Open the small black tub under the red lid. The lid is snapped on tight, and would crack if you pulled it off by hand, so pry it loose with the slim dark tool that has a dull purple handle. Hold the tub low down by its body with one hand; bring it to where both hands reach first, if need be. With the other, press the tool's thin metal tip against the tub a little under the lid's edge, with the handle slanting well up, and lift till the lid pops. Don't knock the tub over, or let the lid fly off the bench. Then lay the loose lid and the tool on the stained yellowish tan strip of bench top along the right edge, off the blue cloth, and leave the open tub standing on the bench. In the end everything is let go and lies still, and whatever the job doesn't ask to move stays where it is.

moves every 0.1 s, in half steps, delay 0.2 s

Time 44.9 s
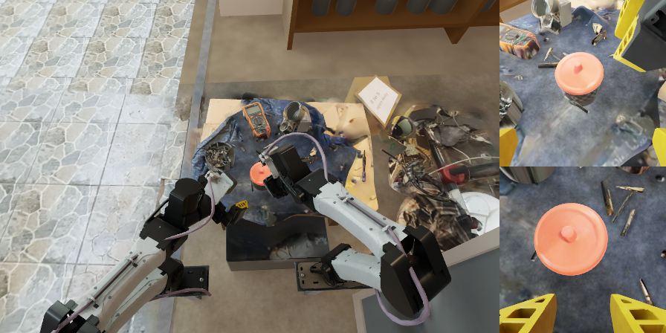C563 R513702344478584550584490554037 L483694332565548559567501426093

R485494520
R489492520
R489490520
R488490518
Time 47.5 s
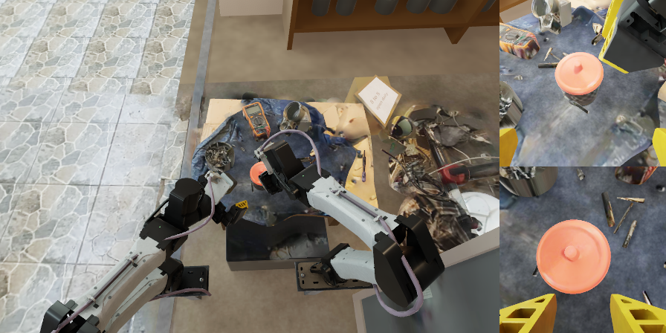C563 R509702348478583551585490552037 L483694332565548559567501426093

R480530519
R484526514
R482520517
R484518514
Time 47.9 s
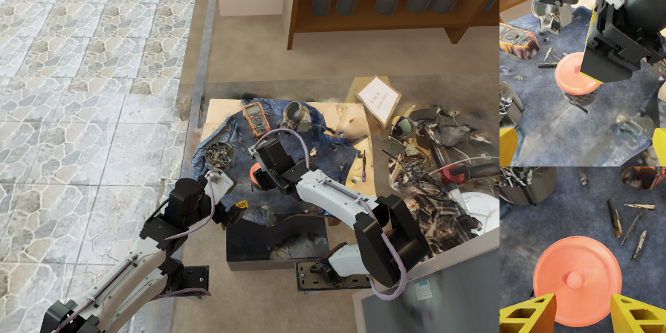C563 R506707353478583551585491552037 L483694332565548559567501426093

R491518507497500496500
R494516503
R496512503
R498510500498500498500
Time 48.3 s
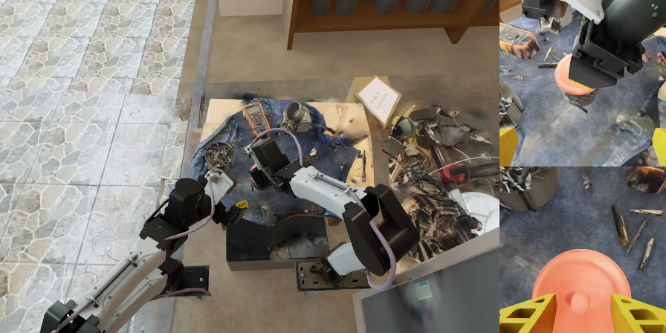C563 R503710355479584551585490552037 L483694332565548559567501426093

R500510498
R500508498
R501508496
R501508496497500496462
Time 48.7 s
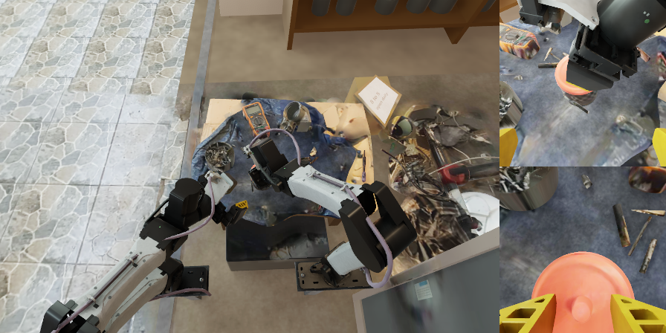C563 R503711355479584551585490552037 L483694332565548559567501426093

R501508496497500496462
R503510495495500497486
R503510494495500497487
R503510494496500499487
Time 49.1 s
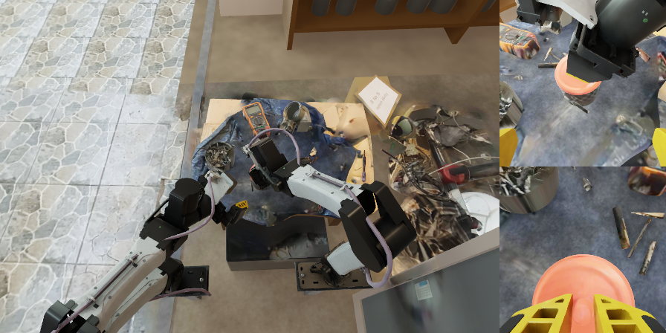C563 R503710355479583551585490552013 L483694332565548559567501426093

R503502494
R503494494498498498490
R501494496
R501496496
R501496496
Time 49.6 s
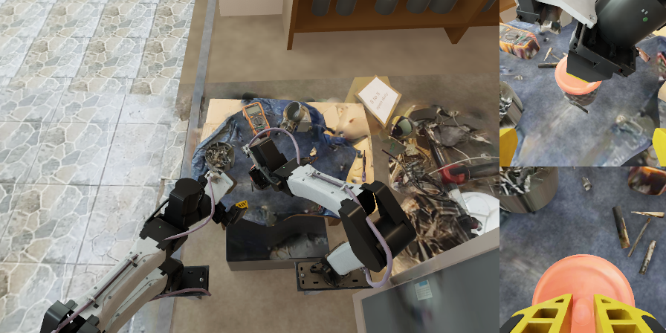C563 R503710355479584551585490552013 L483694332565548559567501426093

R501496496
R501496496
R501496496
R501496496
R501496496
R501496496
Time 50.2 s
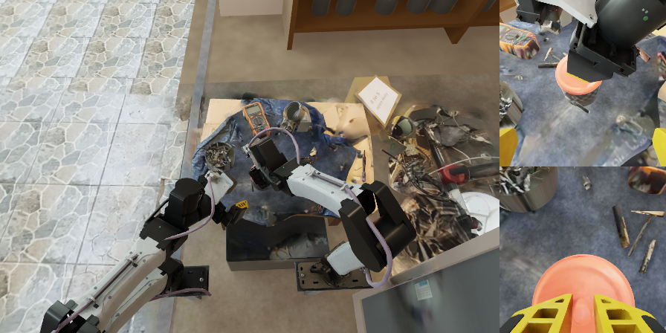C563 R503710355480584550585490552013 L483694332565548559567501426093

R500496498
R500496498
R500496498
R500496498
R500496498
R500496498
R500496498
R500496498
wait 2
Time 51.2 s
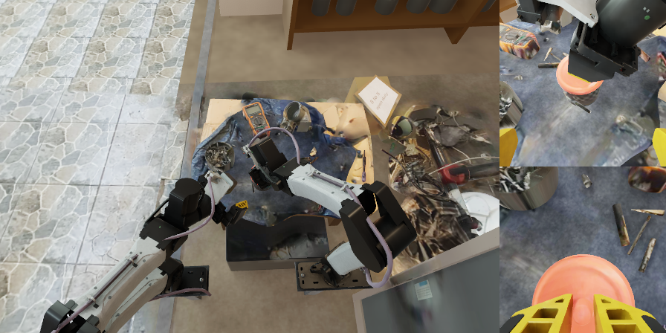C563 R503710355479584550585490552013 L483694332565548559567501426093

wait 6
R504492497502500502490
R506480497505500503490
R506452497512500511490
R506432499518500514490
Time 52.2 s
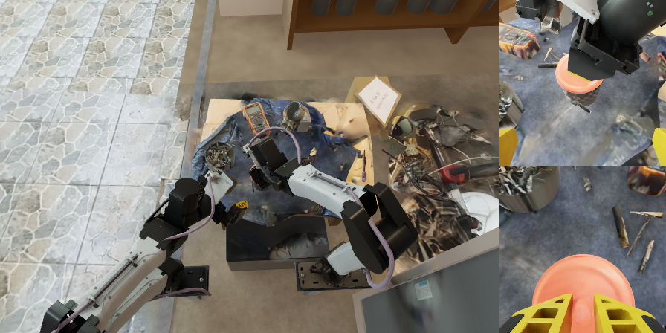C563 R503708355478583551585490552013 L483694332565548559567501426093

R535454491512510511490
R566490479501518506490
R571522476492520501490
R576532477488522502490
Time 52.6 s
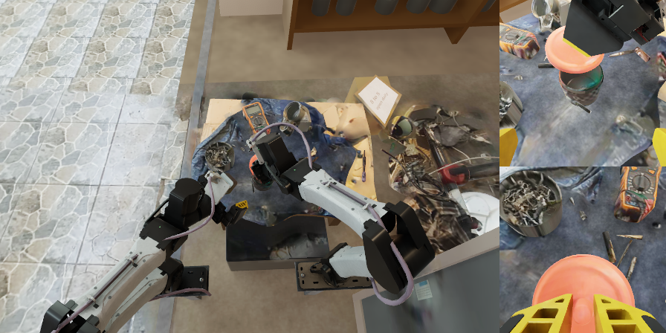C563 R506696355474576560587491549013 L483694332565548559567501426093

R580530477488524504490
R589528473489528506490
R589528473491528505490
R587528474491526505490
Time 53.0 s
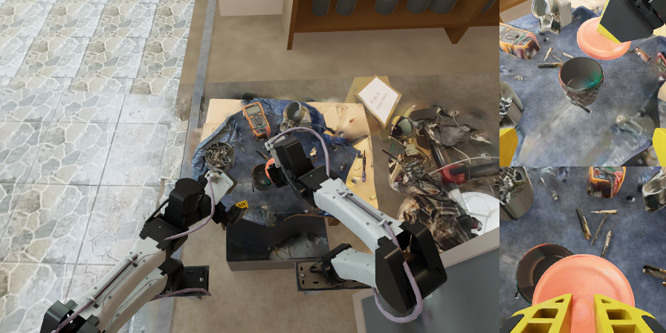C563 R519698352481577560592492539013 L483694332565548559567501426093

R587530472489524506490
R587530472489524506490
R585530470489524506490
R581532471488522504490
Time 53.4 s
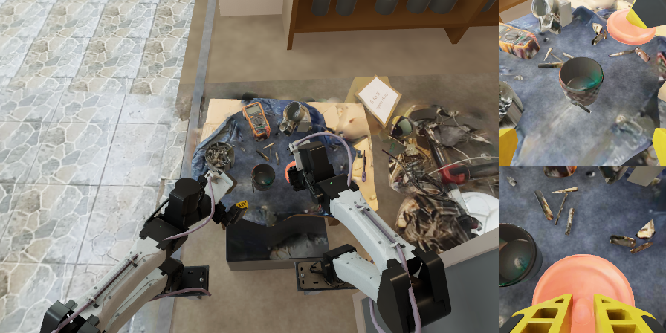C563 R534700349489578561597496524013 L483694332565548559567501426093

R581532471489520506490
R581532471489520506490
R576532469489520506490
R573532470489518506490
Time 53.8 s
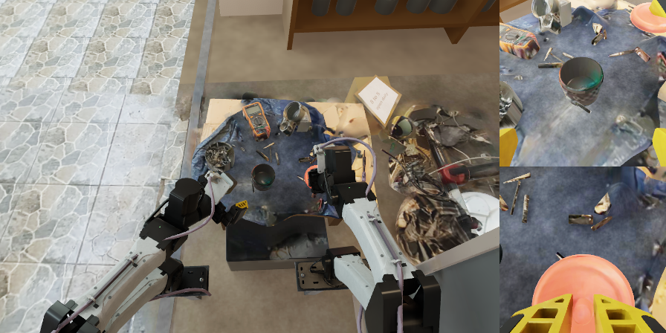C563 R549702346497580560600498508013 L483694332565548559567501426093

R575534469489518508490
R573536470489518508490
R569542470489514508490
R567550473489512508490
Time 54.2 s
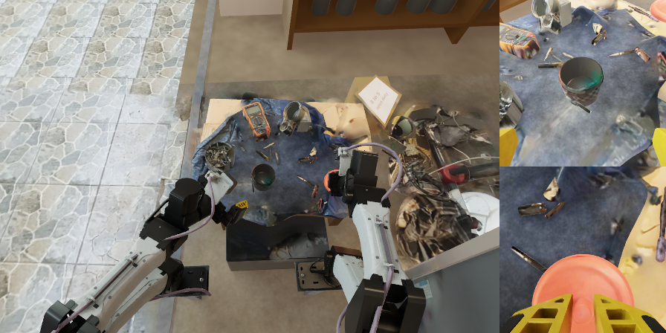C563 R564703343505581558600500493013 L483694332565548559567501426093

R549550477491508507490
R542560482495502507490
R538572483497500508490
R524566481493498509490
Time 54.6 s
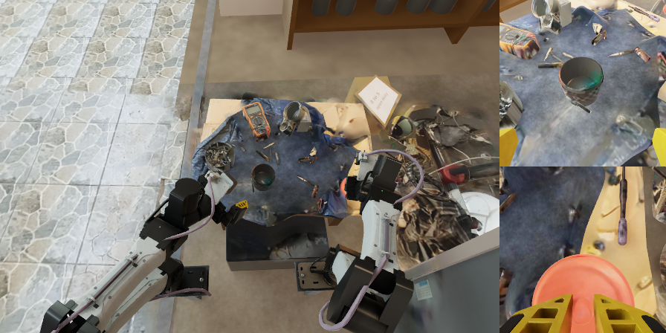C563 R577709341509582556599500483013 L483694332565548559567501426093

R515572478493494509490
R520576483497494506490
R509568481495496509490
R495562478493494509490
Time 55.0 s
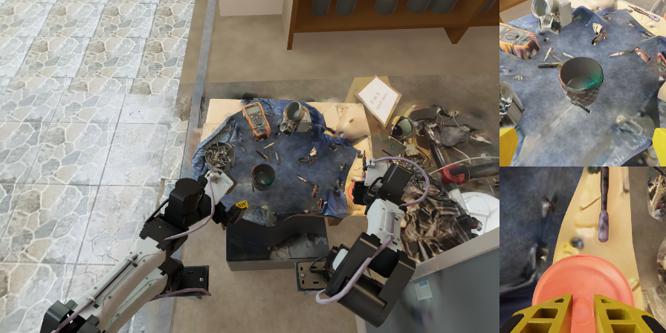C563 R583716340510582556598500482013 L483694332565548559567501426093

R492552487497496508490
R490552485497498508490
R485550482495498509490
R486540484495498509490
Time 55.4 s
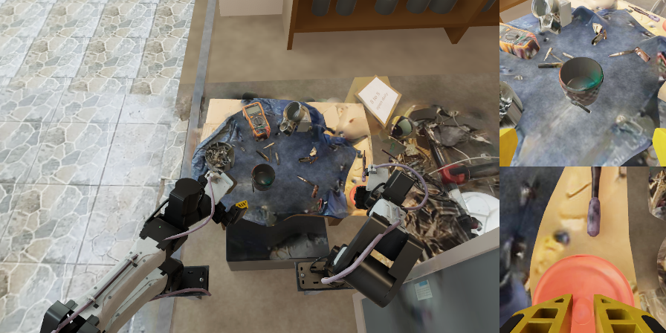C563 R584724339508583555599501484013 L483694332565548559567501426093

R488534486495500509490
R488530484495500509490
R487530480493500509490
R490518483495502507532
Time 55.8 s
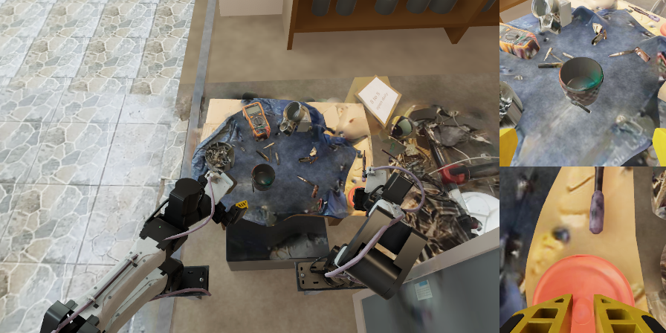C563 R585725340508582557599501485013 L483694332565548559567501426093

R494506489495502505532
R497492492500502500527
R504474499509502493507
R514444510518502485512
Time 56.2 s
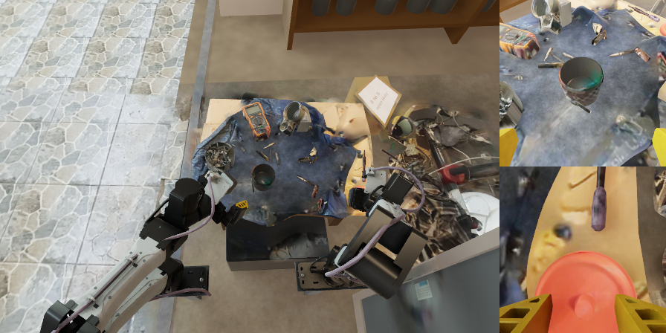C563 R584725339507583556599502485046 L483694332565548559567501426093

R516430514520502485510
R508422499515502490511
R500416486509502495507
R500420484507502495507
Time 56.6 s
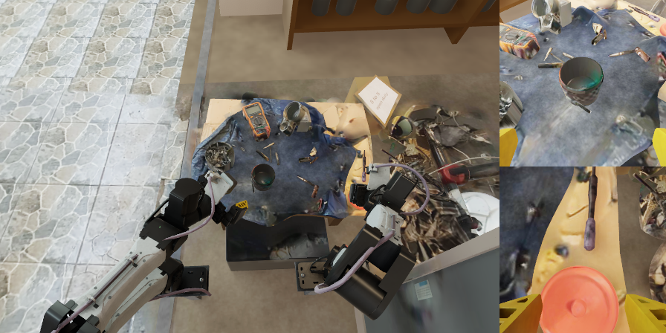C563 R585714341513576563599496485061 L483694332565548559567501426093

R500428486508500497500
R501452490
R501464494
R500484500
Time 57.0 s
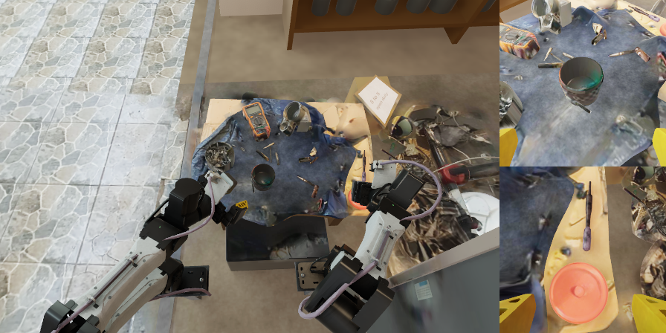C563 R584703337515575565599494484068 L483694332565548559567501426093

R501496504502500500500
hold
hold
hold
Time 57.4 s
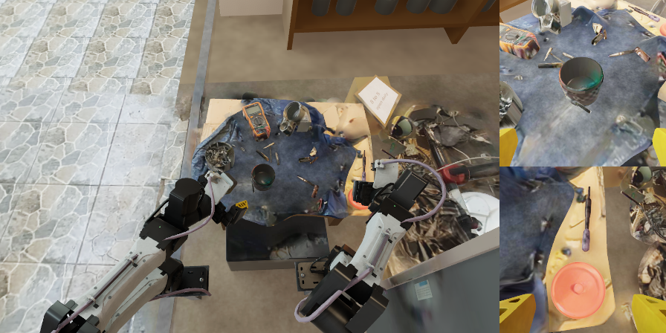C563 R584701337515574565599493484068 L483694332565548559567501426093

hold
hold
R502504500
R500504498
R500504498
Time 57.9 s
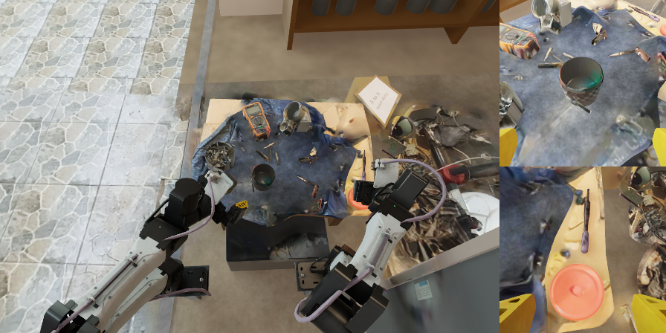C563 R584701337516574566599493484068 L483694332565548559567501426093

R500504498
R500504498
R500504498
R500504500
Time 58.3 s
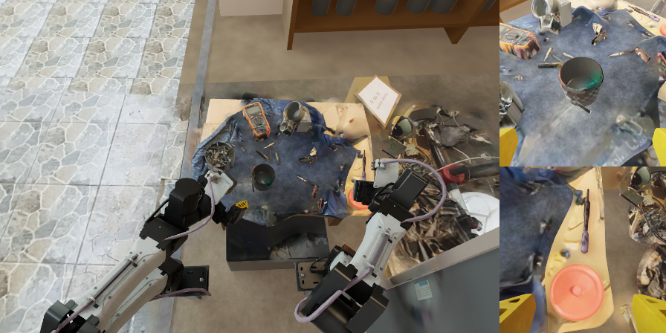C563 R584701337516574566599493484068 L483694332565548559567501426093

R500504500
R500504498
R500504498
hold
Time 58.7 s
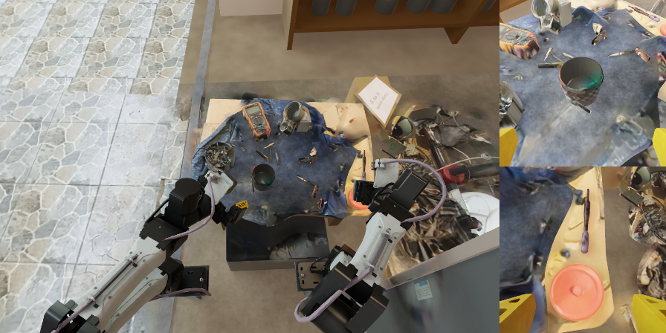C563 R584701337516574566599493484068 L483694332565548559567501426093

hold
hold
hold
hold
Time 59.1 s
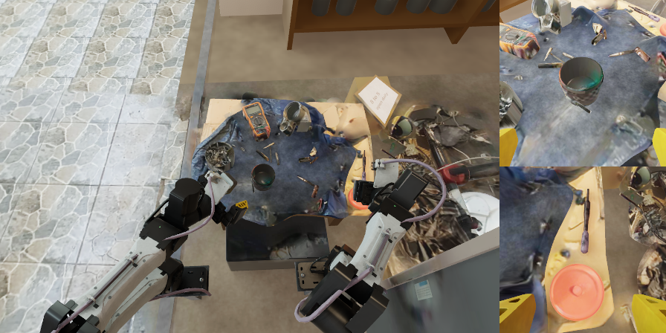C563 R584701337516574566599493484068 L483694332565548559567501426093

hold
hold
hold
hold
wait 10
done
